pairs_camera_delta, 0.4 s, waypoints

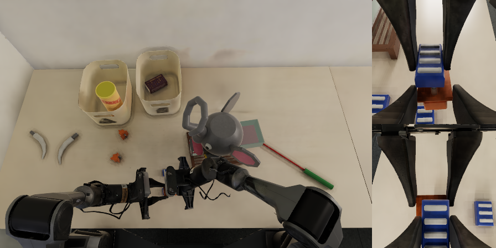R -40 213 802, -55 43 72, -14 -89 43, 25. L -77 229 813, 83 10 55, 16 90 -41, 33. Camera 915, -1 -42 -91

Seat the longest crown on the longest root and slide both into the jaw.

R: position x=-3 y=+7 z=+2 rotation rx=-0.4 ry=-0.1 rz=-0.4 grip=-7 | L: position x=+2 y=+0 z=-3 rotation rx=+0.0 ry=+0.6 rz=-0.2 grip=-7
